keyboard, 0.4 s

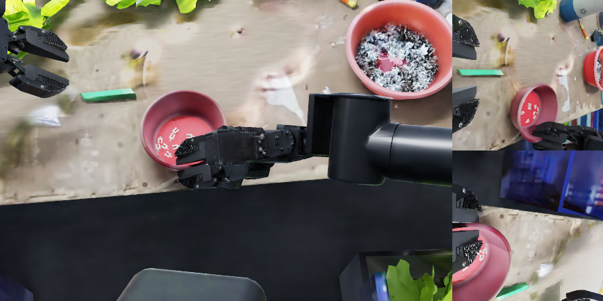R -70 1065 407, -74 66 9, -12 -27 96, 10. L -272 1001 557, 72 70 6, 9 0 -100, 37. Camera 1115, 0 93 38, 100 0 0

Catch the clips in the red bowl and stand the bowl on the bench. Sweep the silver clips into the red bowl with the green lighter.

R> w1 z28
